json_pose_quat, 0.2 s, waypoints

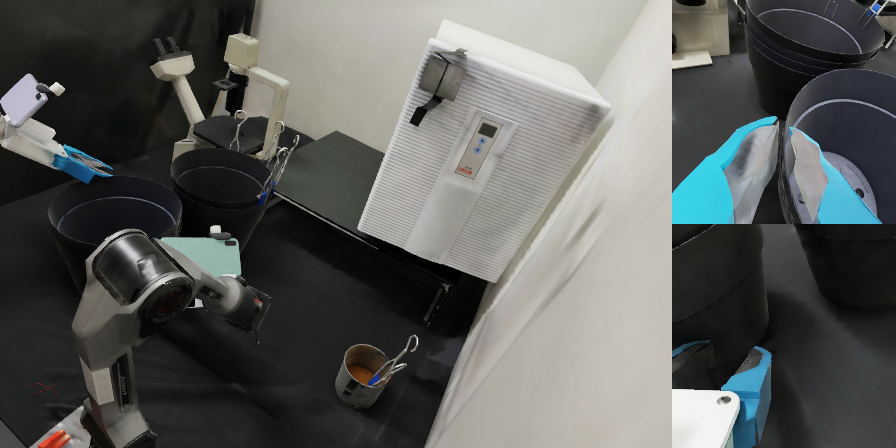R 290 -99 64, 36 76 -54, 84 -52 -17, 41. L 345 123 202, 73 -50 -47, -46 -86 21, 2. Camera -262 -538 775, 81 21 -55, 42 -86 28
{"right": {"position": [0.290, -0.099, 0.064], "rotation": [0.296, -0.785, -0.393, -0.377], "gripper": 0.041}, "left": {"position": [0.345, 0.123, 0.202], "rotation": [0.211, 0.841, -0.157, 0.472], "gripper": 0.002}}

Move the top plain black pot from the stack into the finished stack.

{"right": {"position": [0.289, -0.097, 0.064], "rotation": [0.296, -0.784, -0.396, -0.375], "gripper": 0.042}, "left": {"position": [0.344, 0.121, 0.257], "rotation": [0.212, 0.842, -0.158, 0.470], "gripper": 0.000}}
